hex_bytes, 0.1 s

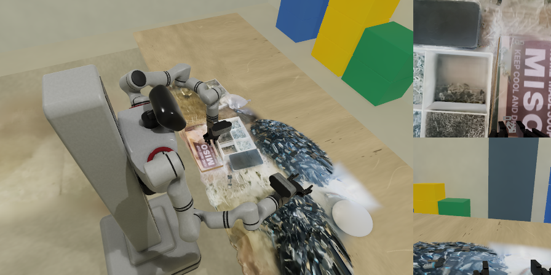R 399 929 552, 77 25 59, 61 -1 -79, 63. L 26 1059 873, 0 100 0, -93 0 -37, 19. Camera 1105, 0 76 65, 100 0 0

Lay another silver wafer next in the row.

800800800800800800000830801821800800800B52
